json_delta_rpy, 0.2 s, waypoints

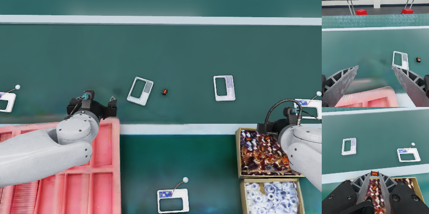R 414 -354 100, 50 -5 -86, -10 -99 0, 19. L 487 186 99, 72 -1 -69, -3 -100 -1, 82. Camera 155 -13 966, 34 0 -94, 1 -100 0

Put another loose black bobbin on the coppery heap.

{"right": {"position": {"x": -56.9, "y": -15.6, "z": -0.8}, "rotation": {"roll": 0.6, "pitch": 0.1, "yaw": -0.5}, "grip": 0.00}, "left": {"position": {"x": 0.1, "y": -0.6, "z": -0.4}, "rotation": {"roll": 0.0, "pitch": 0.1, "yaw": 0.1}, "grip": 1.00}}
